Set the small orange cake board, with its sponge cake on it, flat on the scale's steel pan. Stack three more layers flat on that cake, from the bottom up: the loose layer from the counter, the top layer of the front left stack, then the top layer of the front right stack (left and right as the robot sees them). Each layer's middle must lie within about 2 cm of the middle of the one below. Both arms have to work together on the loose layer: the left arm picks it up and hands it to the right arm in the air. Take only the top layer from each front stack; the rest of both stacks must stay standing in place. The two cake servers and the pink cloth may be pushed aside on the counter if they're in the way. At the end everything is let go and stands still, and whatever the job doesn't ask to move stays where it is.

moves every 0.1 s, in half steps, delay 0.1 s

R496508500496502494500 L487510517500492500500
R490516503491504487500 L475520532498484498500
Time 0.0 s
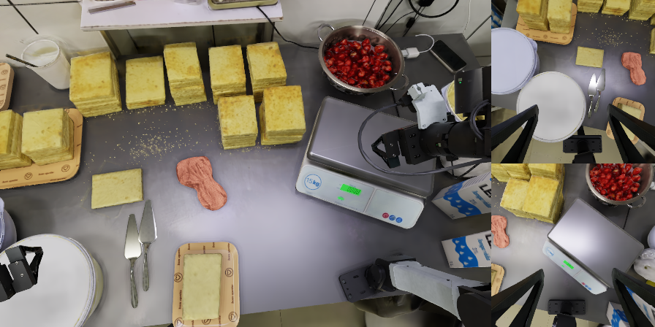C569 R583627312486590542594499534098 L400628251484588545594501533098

R464526503486498477500 L459536562497472494500
R444530499482494471500 L451546584499464492500
R419530495483488463493 L445558609501456492500
R407528492486484459493 L442564623501448492500
R398530481494482454493 L443572633501444494500
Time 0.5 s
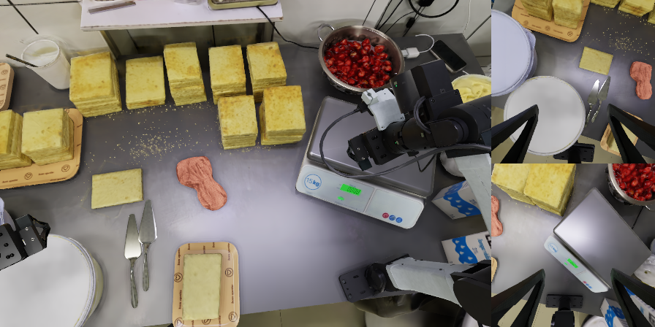C569 R572633312494595532589491544095 L395637261484591537589498545098

R399532474500482452500 L445572637504442496500
R400532460508480451495 L455578630504442498495
R400528456516478450500 L461582626504440500495
R405532442522474452495 L470592621502440502500
R406534436528472453500 L476600616502440504500
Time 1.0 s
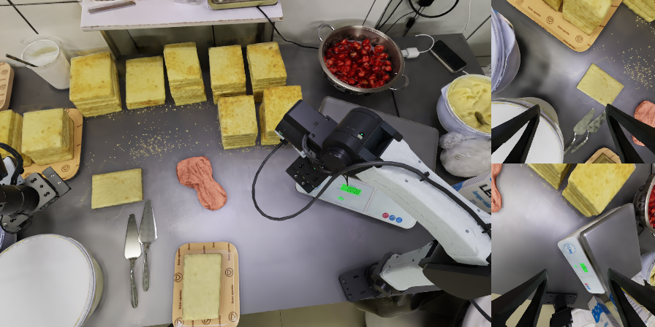C569 R544643305513594530570470565086 L388659286481595524571497570094

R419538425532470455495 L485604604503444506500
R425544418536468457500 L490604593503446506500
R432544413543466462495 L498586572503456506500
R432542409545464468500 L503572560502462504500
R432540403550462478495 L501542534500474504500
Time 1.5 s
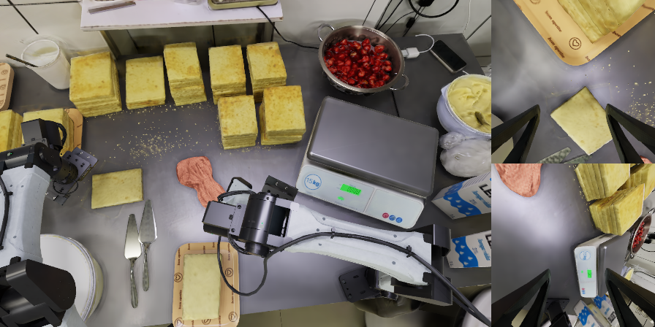C569 R520655283522582553534443575078 L387685307476596513546500589094

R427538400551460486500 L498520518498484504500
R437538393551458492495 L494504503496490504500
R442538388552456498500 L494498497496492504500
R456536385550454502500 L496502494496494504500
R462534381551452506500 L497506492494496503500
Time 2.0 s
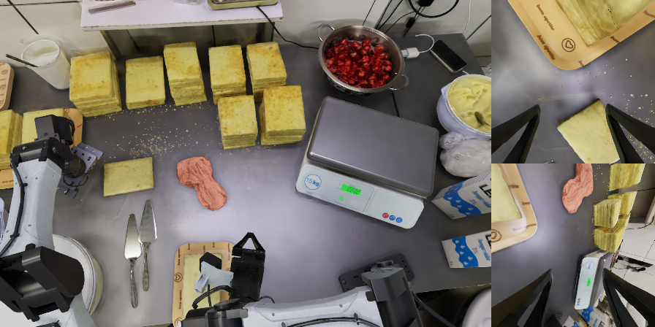C569 R506666256507565576504424565072 L388688312474596514540497592094

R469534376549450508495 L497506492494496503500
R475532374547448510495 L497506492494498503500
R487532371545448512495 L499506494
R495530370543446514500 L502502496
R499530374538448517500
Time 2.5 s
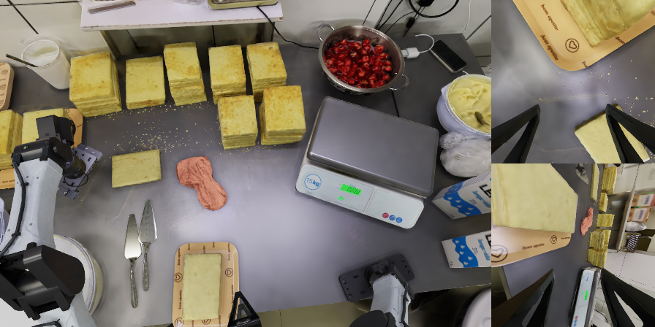C569 R503676227475546585487411544066 L387689311472595512538500593094

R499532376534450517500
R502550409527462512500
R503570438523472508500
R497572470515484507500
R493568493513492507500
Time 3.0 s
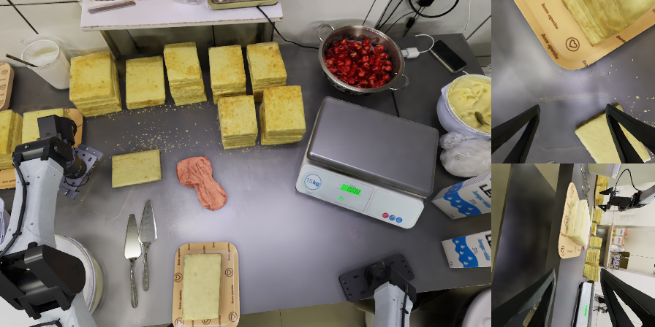C569 R505689205450533580481406527065 L387689311472595511538500592094

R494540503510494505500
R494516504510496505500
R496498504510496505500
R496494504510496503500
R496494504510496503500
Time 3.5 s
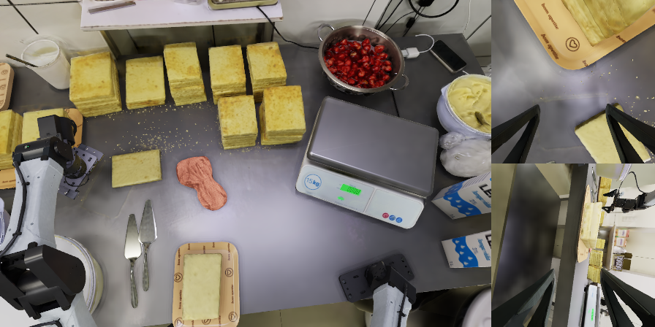C569 R505696204449532580482405527065 L387689311472595511538500592094

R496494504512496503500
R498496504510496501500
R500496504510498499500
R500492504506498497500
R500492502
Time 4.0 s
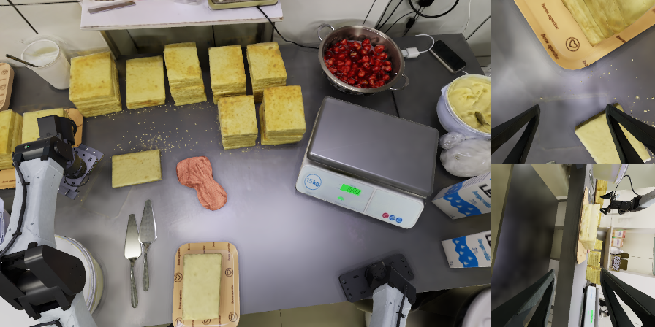C569 R504696205447529580483404523065 L387689311472595511538500592094

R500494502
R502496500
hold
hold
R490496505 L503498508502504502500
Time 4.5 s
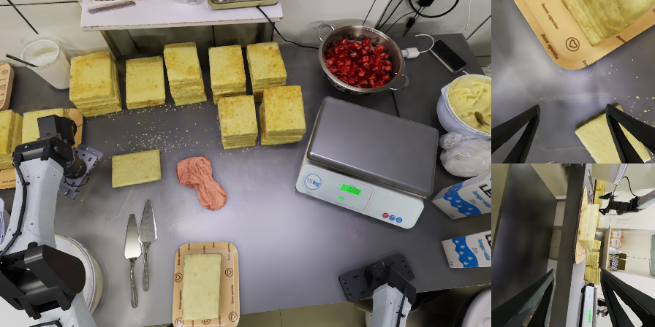C569 R504696205447527580483404522065 L387689311472595511538500592094

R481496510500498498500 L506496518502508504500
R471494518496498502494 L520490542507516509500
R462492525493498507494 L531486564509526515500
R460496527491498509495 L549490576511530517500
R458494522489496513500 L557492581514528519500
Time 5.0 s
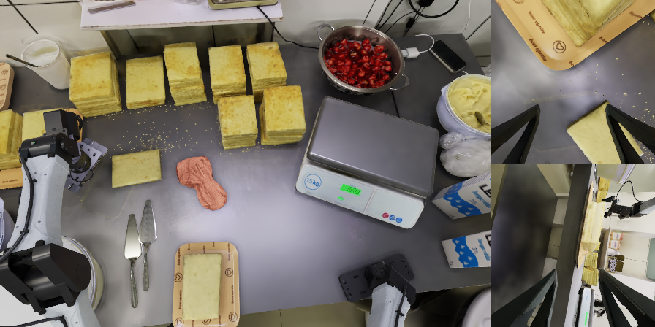C569 R502698210449527581478404518060 L391687316470594516545499590094

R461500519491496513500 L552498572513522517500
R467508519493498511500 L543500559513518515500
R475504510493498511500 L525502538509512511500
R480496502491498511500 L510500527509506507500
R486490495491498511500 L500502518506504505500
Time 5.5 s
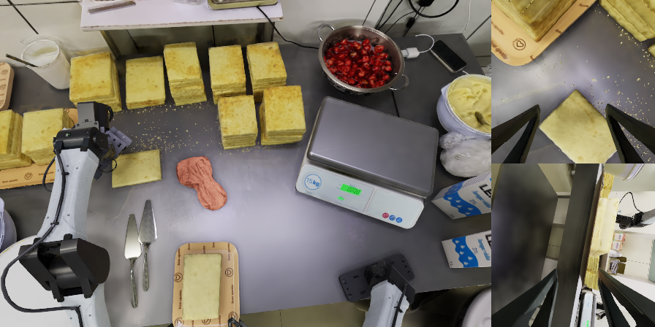C569 R499702215449528581477404518058 L403687326467591525557498582094

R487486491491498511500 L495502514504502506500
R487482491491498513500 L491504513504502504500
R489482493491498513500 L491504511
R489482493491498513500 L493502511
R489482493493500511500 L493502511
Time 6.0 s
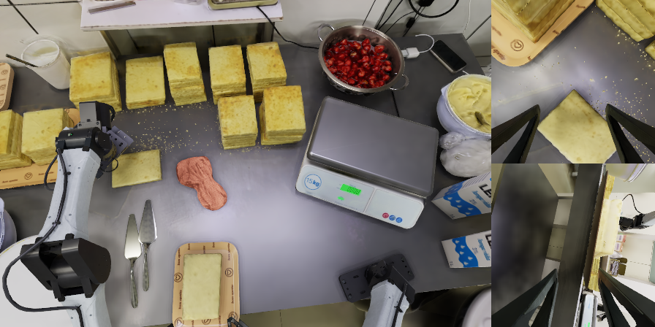C569 R498702215448528581478404519058 L403687327466591526557498582094

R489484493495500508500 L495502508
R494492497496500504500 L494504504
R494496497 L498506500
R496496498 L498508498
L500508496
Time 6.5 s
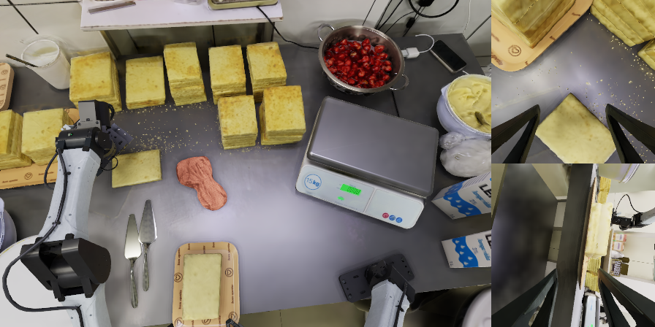C569 R497700215446528580481404521058 L402686329466589529558496581094

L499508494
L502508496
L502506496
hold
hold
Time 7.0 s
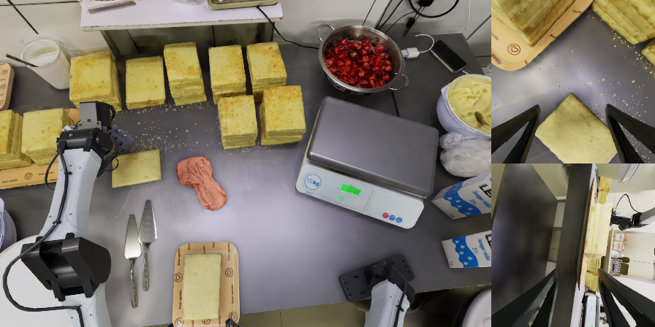C569 R497700215446528580481404521058 L402688329466590528558497581094

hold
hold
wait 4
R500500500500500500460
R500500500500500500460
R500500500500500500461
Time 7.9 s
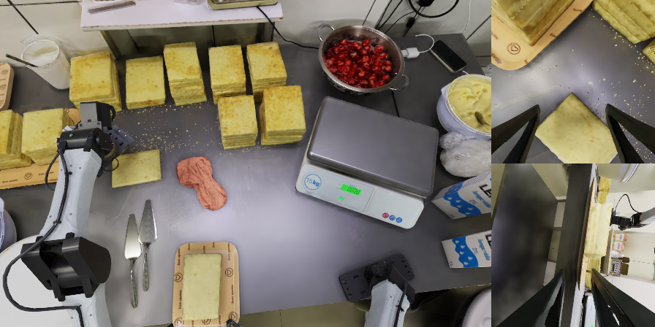C569 R497700215446528580481404521029 L403688328466590527558497581094

R500500500500500500480
R500500498500500500495
R500504498
R500504498
R500504498
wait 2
R504490502502500498499 L500512498
R508478503503500494499 L500528496
